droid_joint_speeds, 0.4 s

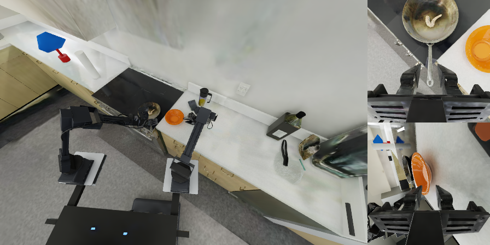R joints -22 55 5 74 63 -60, 449 -291 50, 32 79 -53, -19 -49 -85, 38. L joints -54 38 11 52 42 -110, 364 -9 99, 49 17 -85, 31 -95 -1, 44. Camera -101 -314 938, 51 3 -86, 7 -100 0

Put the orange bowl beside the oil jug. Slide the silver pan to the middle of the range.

[0.07, 0.04, -0.03, 0.06, -0.04, -0.01, 0.43, 0.05, 0.11, -0.06, 0.07, -0.06, -0.04, 0.34]
